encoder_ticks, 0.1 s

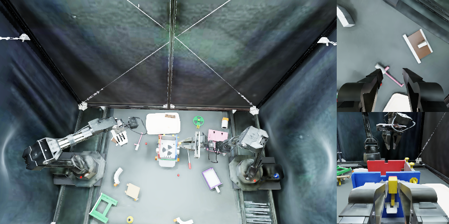R joints -36 17 59 -33 -79 8, 135 -73 136, 5 100 -1, 100 -5 0, 13. L joints 35 -18 31 0 75 4, 147 269 169, 0 0 -100, 86 50 0, 30. Camera -212 12 1254, 44 -1 -90, 2 -100 2
1640,2244,2723,1673,1148,2133,13,2448,1849,2406,2052,2897,2095,30

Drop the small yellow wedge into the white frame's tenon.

1649,2250,2719,1671,1145,2134,0,2448,1849,2406,2052,2897,2095,31
